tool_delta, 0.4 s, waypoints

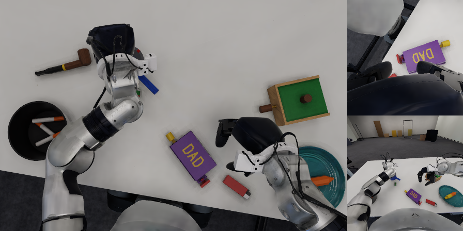R 108 585 -19, -48 76 -43, -36 28 89, 36, tips -20 58 120, -21 108 120, -53 46 56. L -110 624 197, -3 100 -1, 1 1 100, 23, tips 7 69 123, 13 108 122, 51 52 62. Camera 751, 0 99 10, 100 0 0

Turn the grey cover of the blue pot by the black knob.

R507504484496502505508t500500500 L495499489499497533477
